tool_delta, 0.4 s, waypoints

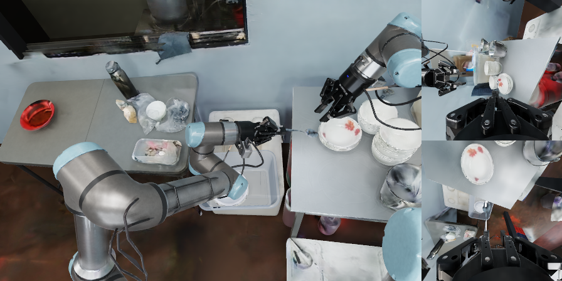R 226 738 547, -52 85 -12, 22 0 -98, 32. L 111 824 557, 91 36 20, -35 93 -7, 3. Camera 1072, -13 83 55, 99 16 0

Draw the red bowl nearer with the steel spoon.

R468555411501500500499 L500500500500500500497
